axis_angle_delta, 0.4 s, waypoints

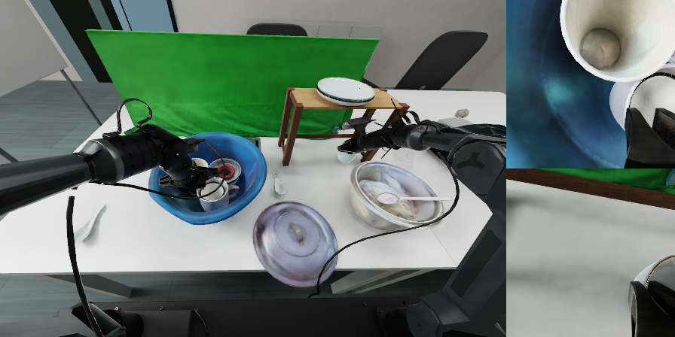R 536 -342 87, 63 13 -77, 24 -97 4, 8. L 311 189 126, 33 -1 -94, 19 -98 8, 16. Camera 6 43 527, 68 -3 -73, -1 -100 3

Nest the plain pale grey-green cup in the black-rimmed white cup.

right position: -6.6 10.5 6.3; rotation: -0.03 -0.25 0.97 4.5; gripper: 0.0
left position: -1.3 10.2 4.5; rotation: 0.10 0.90 0.43 2.9; gripper: 4.8
